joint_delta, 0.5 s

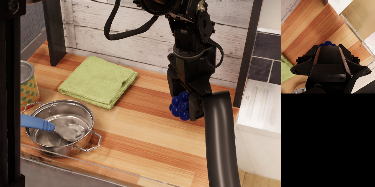R joints -11 15 22 -3 47 32, 322 -71 57, 9 -6 -99, -66 -75 -2, 39. Camera -135 -174 466, 71 28 -65, 36 -93 0

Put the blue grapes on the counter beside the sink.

R466570491462456721461
